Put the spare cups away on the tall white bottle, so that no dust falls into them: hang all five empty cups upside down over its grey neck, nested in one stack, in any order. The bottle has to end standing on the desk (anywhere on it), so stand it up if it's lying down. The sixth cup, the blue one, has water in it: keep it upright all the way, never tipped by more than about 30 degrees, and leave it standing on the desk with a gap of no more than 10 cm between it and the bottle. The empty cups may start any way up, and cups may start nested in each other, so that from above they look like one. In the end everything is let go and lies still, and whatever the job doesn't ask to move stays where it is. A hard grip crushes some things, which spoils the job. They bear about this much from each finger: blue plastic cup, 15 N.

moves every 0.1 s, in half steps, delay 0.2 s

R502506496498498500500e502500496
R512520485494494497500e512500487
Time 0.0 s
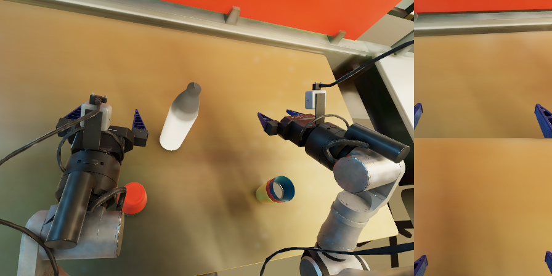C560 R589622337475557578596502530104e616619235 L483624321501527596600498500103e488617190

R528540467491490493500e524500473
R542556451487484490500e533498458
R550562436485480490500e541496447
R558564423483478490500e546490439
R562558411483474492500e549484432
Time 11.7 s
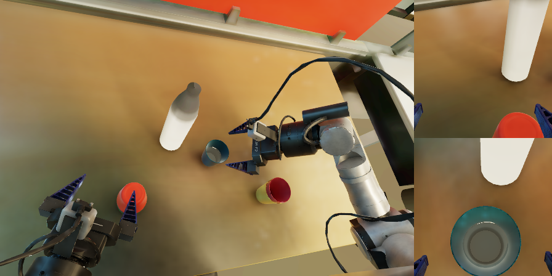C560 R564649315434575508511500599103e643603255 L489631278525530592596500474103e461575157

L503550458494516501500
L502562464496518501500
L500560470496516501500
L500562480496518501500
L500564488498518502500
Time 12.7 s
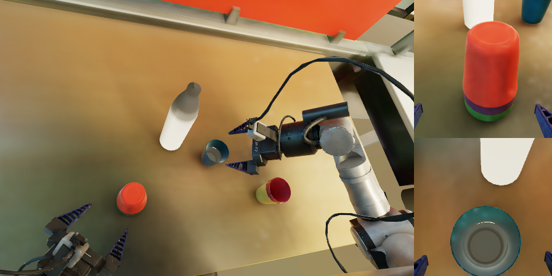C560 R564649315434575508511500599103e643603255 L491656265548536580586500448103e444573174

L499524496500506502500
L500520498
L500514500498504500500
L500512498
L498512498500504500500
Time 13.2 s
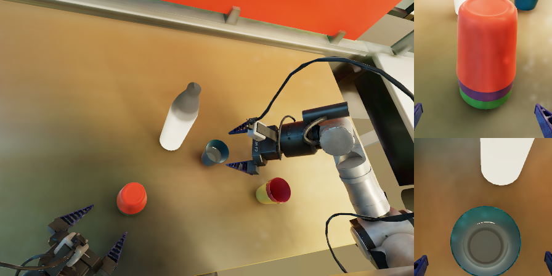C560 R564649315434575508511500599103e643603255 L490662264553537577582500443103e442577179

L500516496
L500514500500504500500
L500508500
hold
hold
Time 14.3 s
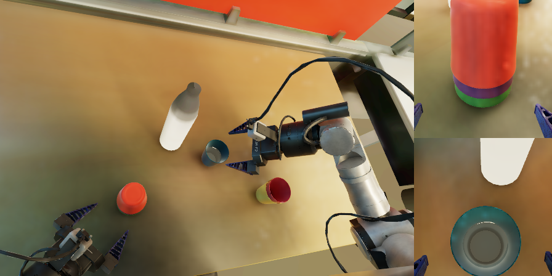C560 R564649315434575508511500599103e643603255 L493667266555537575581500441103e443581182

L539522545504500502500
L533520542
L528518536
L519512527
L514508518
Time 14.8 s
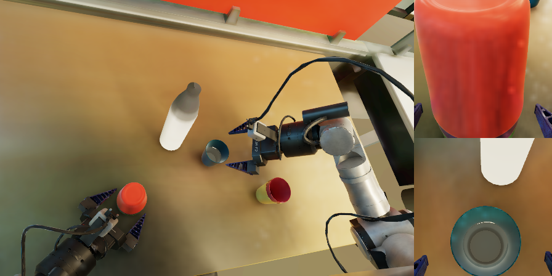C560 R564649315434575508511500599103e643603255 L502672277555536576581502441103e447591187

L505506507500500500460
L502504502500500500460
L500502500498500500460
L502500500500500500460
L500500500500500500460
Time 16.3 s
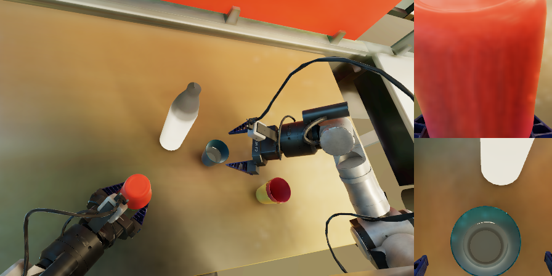C560 R564649315434575508511500599103e643603255 L506659282556537574579501439072e443586188

L552394551502512498490
L550394551502512500490
L552394549502512500490
L552394549502512500490
L552394551504512500490
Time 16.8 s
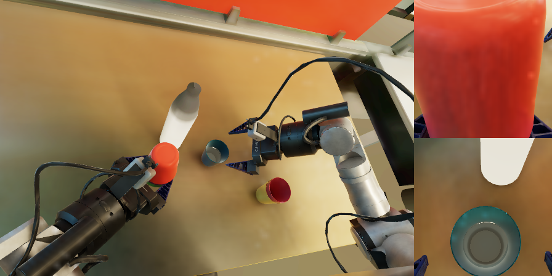C560 R564649315434575508511500599103e643603255 L518634293563538568574500432072e436578199

L550396549504512500490
L551398547502512500490
L551400547502512500490
L545410542502510500490
L537422539502508500490
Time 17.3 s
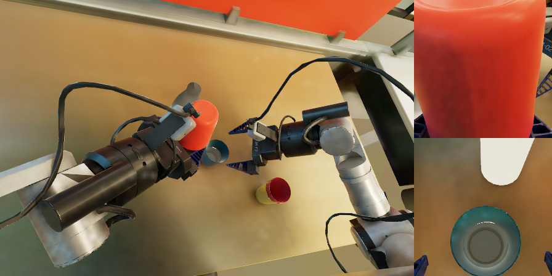C560 R564649315434575508511500599103e643603255 L530609306569538562567499426072e433570219

L525444527502506500490
L518462518
L507484509
L503494504
hold
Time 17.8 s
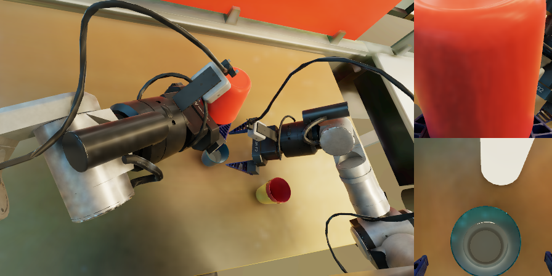C560 R564649315434575508511500599103e643603255 L537594313572537558563499422072e435563232

hold
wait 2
L495498509
L489496521
L478494544
L470492559
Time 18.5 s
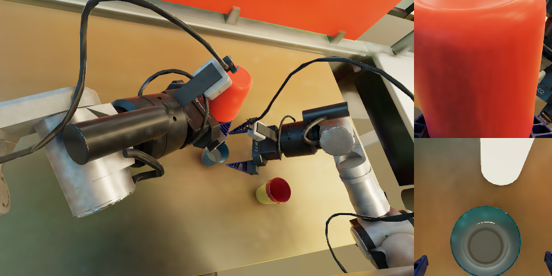C560 R564649315434575508511500599103e643603255 L537594314572537558563499422072e435563233

L463492568
L463492570
L478496544
L487506527
L489516523
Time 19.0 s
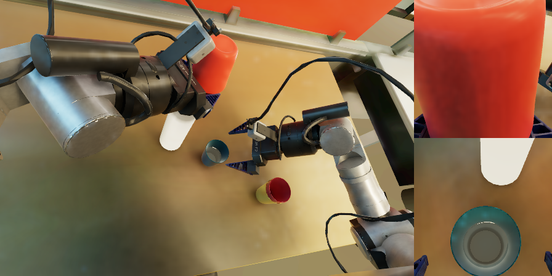C560 R564649315434575508511500599103e643603255 L530592328572537558563500422072e436560238

L490528517
L495534507
L498542500
L498550500
L498556500
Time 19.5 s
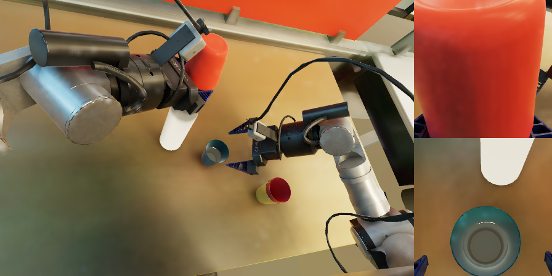C560 R564649315434575508511500599103e643603255 L528598332572537558563500422072e438564239

L500558500
L498552500
L498544500
L498528502
L500518500
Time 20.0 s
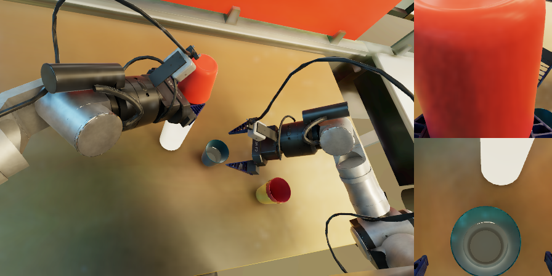C560 R564649315434575508511500599103e643603255 L528611332572537558563500422072e439571238

L500506500500500500532
L500504500500502500532
L498502502500500500525
L498500502500498500506
hold
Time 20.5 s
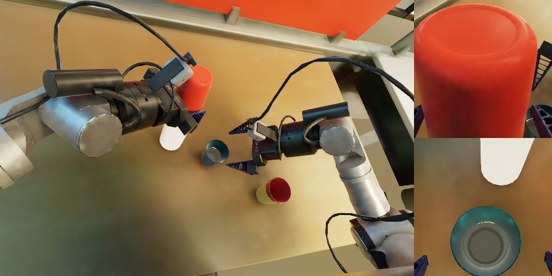C560 R564649315434575508511500599103e643603255 L528614332573537558562500422099e440574238

hold
hold
L483486488
L469470474
L452454462
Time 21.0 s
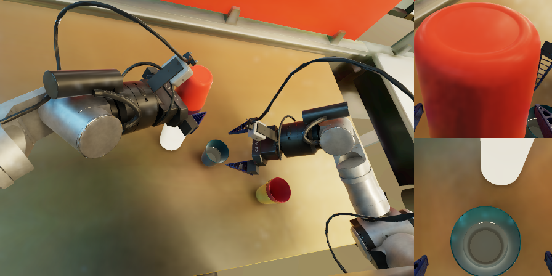C560 R564649315434575508511500599103e643603255 L528614331572537558563500422102e439573237

L445446453
L435440472500494500500
L429438489500488500500
L425438521500480502500
L426442543500474502500
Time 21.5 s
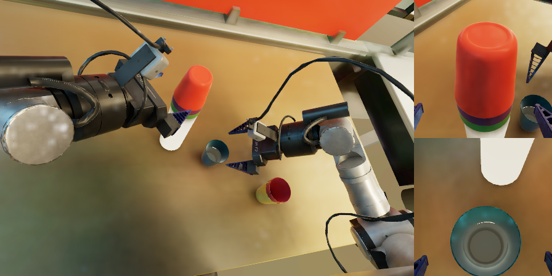C560 R564649315434575508511500599103e643603255 L514601324571537560565499424102e433562225

L424436557504470500500
L424440557502470500500
L424442557500470502500
L424440557502470502500
L440452543502478502500
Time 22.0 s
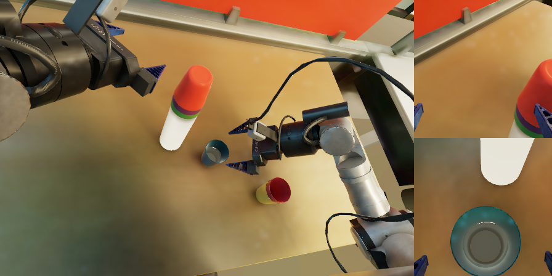C560 R564649315434575508511500599103e643603255 L495585335554537576582499442102e431549222

L456466531500484500500
L476484517500490500500
L491494505
L500502500
hold
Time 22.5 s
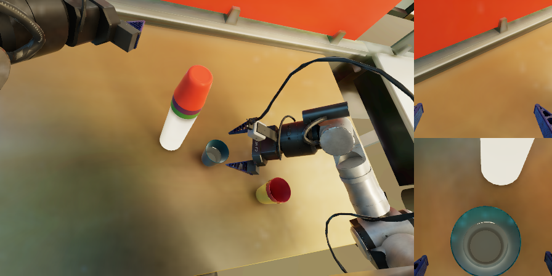C560 R564649315434575508511500599103e643603255 L483576343541537583590500456102e432544223

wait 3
Re500500498
R500504500502502502500e503502492
R500508500501504504500e508502485
R502512500503508506500e513502479
R502514498503510506500e516502472
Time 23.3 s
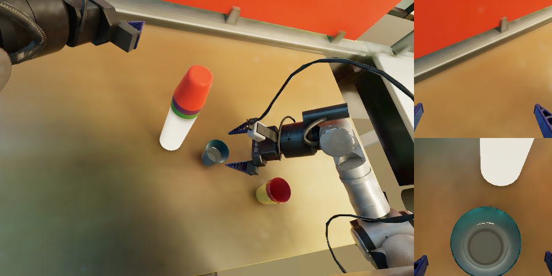C560 R564650315433574509512500599103e644603254 L483576344541537583590500456102e432544223

R505518493503510508500e518502466
R505520495505512509500e521502460
R507522491507514511500e524500455
R507520489507516511500e525498449
R514520486507518511500e527496445
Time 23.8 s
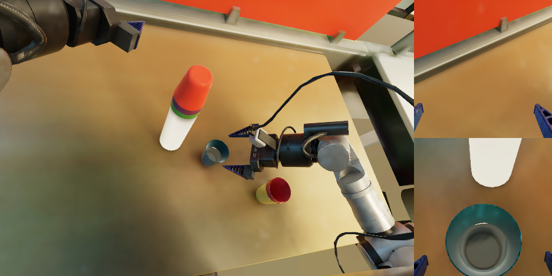C560 R565653315429567519522497597103e648604246 L483576344541537583590500456102e432544223

R514514484506518513500e527492443
R519514478506520515500e528488439
R521510476508522515500e526484435
R524508471508524513500e525480433
R528500469508524513500e525476433
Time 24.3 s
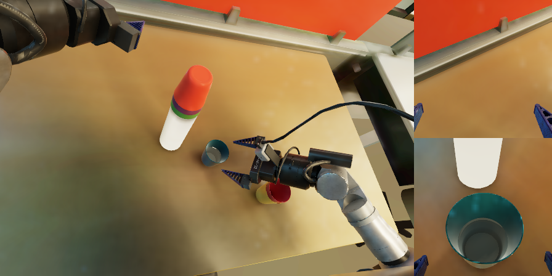C560 R568657312426556536540494591103e654602231 L483576343541537583590500456102e432544223

R531494466508524515500e522470434
R536490466508526515500e522466434
R539486463506528515500e520462436
R543480461506528513500e518458438
R547476460506528513500e516454439
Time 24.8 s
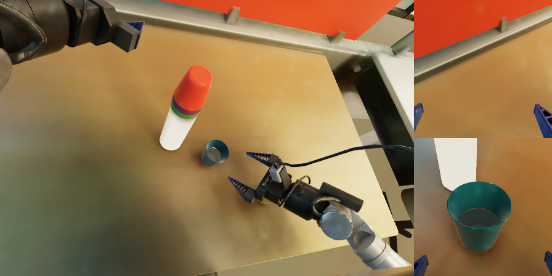C560 R576655305430542558561493579103e660595214 L483576343541537583590500456102e432544223

R552472458506530513500e513452443
R558468459507530511500e511448447
R560466459507530509500e510446453
R562462459507530509500e507446457
R562462457505530509500e505446460
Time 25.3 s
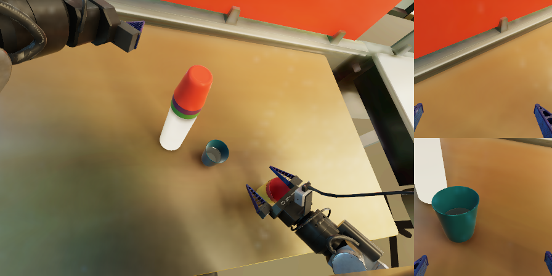C560 R590647296445530578581496558103e663583200 L483576343541537583590500456102e432544223

R562462457505530507500e504446466
R562462459503530504500e504448470
R561462461503528504500e501450474
R559462463504526502500e500454480
R555466465504524502500e500456484
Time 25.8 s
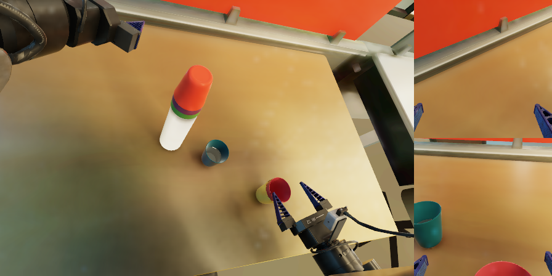C560 R607636286467522592594499534103e665570191 L483576343541537583590500456102e432544223

R548468468502522502500e500462486
R544472471502520500500e499466490
R537474476502516500500e499472492
R529480479500512500500e501476494
R522486487500510498500e500484498
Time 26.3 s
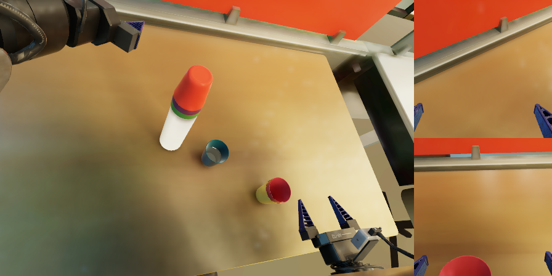C560 R620628278487518597599500514103e664560187 L483576343541537583590500456102e432544223

R513492492e500492500
R504496497e500496500
hold
hold
hold
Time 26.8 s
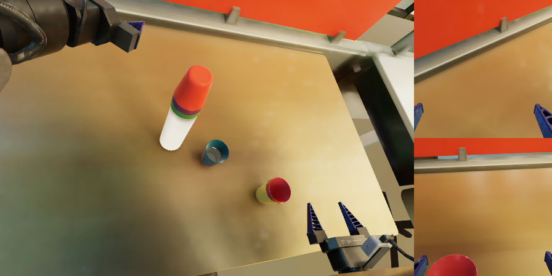C560 R624625276493518598600499508103e664557186 L483576343541537583590500456102e432544223

hold
R496502500504498500500e497506496
R490508501508496503500e486518484
R484522498508492501500e471532470
R478536495508488499500e460542463
R477554491506488499500e451552460
R478574485500490498500e442558461
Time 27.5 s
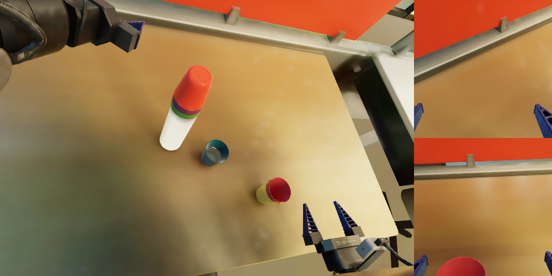C560 R621627276487513598599500513103e660561182 L483576343541537583590500456102e432544223

R480586481495492495500e442556467
R484588482491494495500e445548475
R490576485488498497500e454538482
R495550489492500499500e471524490
R499520496e488510497
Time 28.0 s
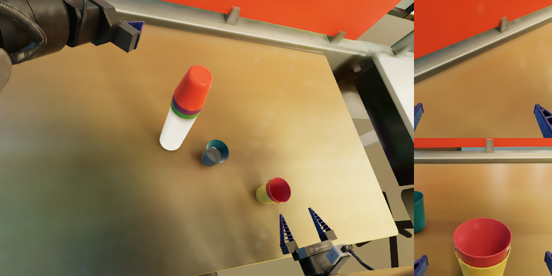C560 R614646272479515597598499522103e647574174 L483576343541537583590500456102e432544223

R502506500
hold
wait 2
R497512510
R494520519
R491528537
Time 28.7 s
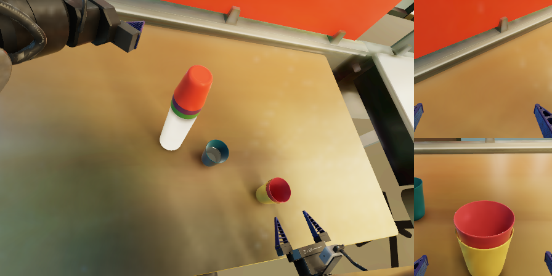C560 R614650271479518596598499522103e644577173 L483576343541537583590500456102e432544223

R490534549
R487526559
R486518563
R489510559
R490508551
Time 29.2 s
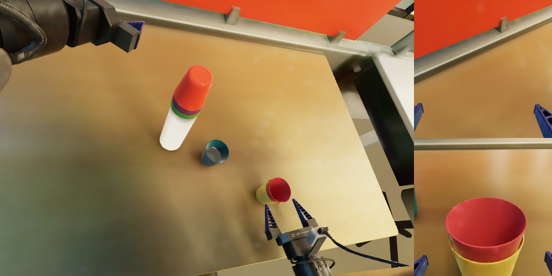C560 R611657282479518596598500522103e642587177 L483576343541537583590500456102e432544223

R491506537
R495504526
R499502512500500500460
R501500504500500500460
R502500500500500500460
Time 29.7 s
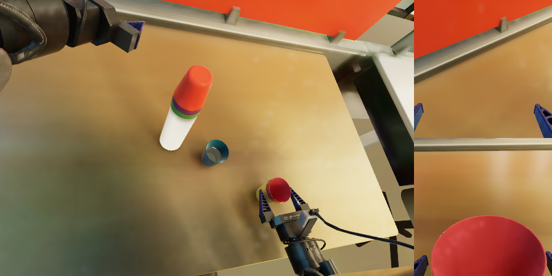C560 R609659292479518596598500522096e640593182 L483576343541537583590500456102e432544223

R500500500500500500460
R500502500500500500460
R500502500500500500460
R500500498500500500460
R500490498
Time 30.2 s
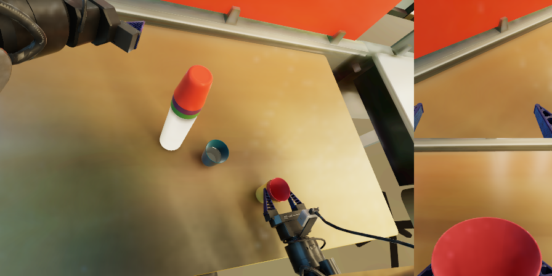C560 R609659292479517596598500522073e640593181 L483576343541537583590500456102e432544223

R500480498
R500456502
R500438502
R500442502
R500458502
R502480502
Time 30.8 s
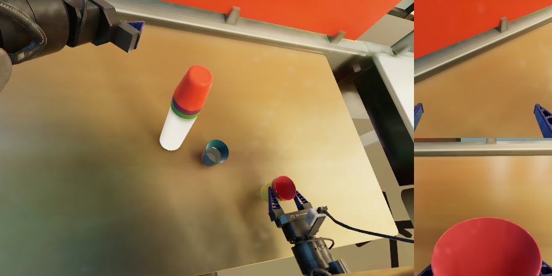C560 R609650292479518596598500522073e640589178 L483576343541537583590500456102e432544223

R502490502
hold
hold
hold
hold
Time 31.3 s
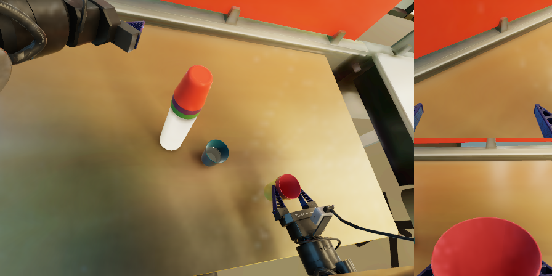C560 R609647292479518596598500522073e640587176 L483576343541537583590500456102e432544223

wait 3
R498498502500500502490e500500500
R491492509501502510490e501506504
R481480522503502525490e504514513
R466466532505502539490e505520521
R459456541506504547490e509526527
R452448546505504557490e510530533
R443440551504500567490e509534539
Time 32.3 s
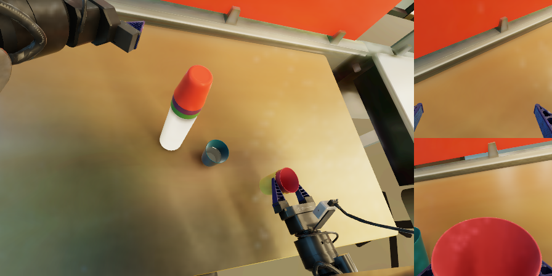C560 R605642297478512597596520519073e641590179 L483576343541537583590500456102e432544223

R439434553503498575490e508536545
R435428550500496581490e510538552
R432422548497494586490e511536558
R428418545497490590490e508536564
R424418541493484592490e508536567
